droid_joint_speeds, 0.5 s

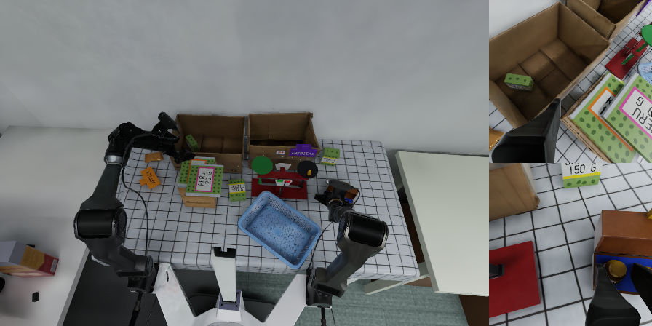R joints -11 97 -29 -2 -18 3, 350 -377 40, 67 -15 -73, -22 -97 -1, 31. L joints 7 88 -81 -41 67 59, 378 201 268, 39 -55 -74, -71 -69 14, 100. Camera -155 -40 1026, 54 3 -84, 7 -100 2

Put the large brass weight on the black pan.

[0.00, 0.00, 0.00, 0.01, 0.00, -0.01, 0.69, 0.00, 0.00, 0.00, 0.00, 0.00, 0.00, 0.00]
